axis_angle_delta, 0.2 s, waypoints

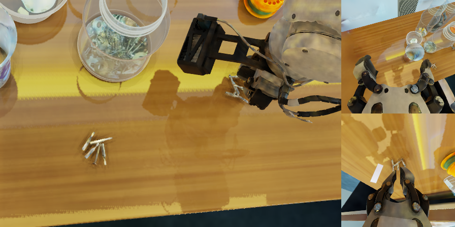R 360 -123 25, 0 0 -100, 92 -38 0, 9. L 358 335 218, 79 -24 -57, -27 -96 2, 120. Camera 138 193 847, 21 -23 -95, -5 -97 22

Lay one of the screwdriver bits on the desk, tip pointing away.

right position: 0.0 0.1 -0.7; rotation: -0.13 0.95 0.27 0.1; gripper: 0.9
